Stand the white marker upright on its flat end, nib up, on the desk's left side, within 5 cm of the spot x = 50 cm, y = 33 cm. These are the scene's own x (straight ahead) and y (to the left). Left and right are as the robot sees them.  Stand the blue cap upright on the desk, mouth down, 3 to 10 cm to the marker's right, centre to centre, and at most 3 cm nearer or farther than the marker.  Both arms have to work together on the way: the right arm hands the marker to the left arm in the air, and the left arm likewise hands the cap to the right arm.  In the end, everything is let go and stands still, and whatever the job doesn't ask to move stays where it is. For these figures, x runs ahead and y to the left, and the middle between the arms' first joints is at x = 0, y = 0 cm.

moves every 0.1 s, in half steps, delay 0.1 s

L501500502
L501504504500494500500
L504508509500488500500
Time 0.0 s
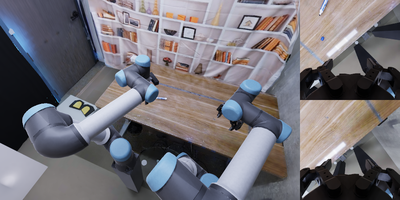C552 R603688354500600498544498410085 L488690400498600496545498411085

L506514515500480500500
L507520523501470502500
L509528529501462502500
L509536535501452502500
L511542541501444502500
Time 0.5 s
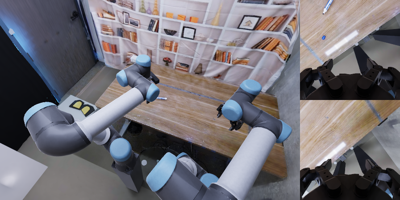C552 R603688354500600498544498410085 L489691403498600497555498416085

L512550547501436502500
L509556552501430502500
L509562557501424502500
L506568560501418502500
L505572562501414504500
